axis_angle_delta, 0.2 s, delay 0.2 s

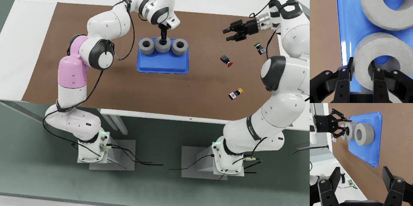R 562 -317 210, -6 85 -53, 3 -52 -85, 72. L 621 30 75, 0 0 -100, -100 -7 0, 30. Camera -214 19 1117, 35 2 -94, 9 -100 1

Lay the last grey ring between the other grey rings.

right position: -1.3 -1.8 -2.4; rotation: -0.74 -0.61 0.28 12.9; gripper: 6.4
left position: 0.1 -0.2 -1.2; rotation: 0.79 -0.58 0.19 0.1; gripper: 0.0
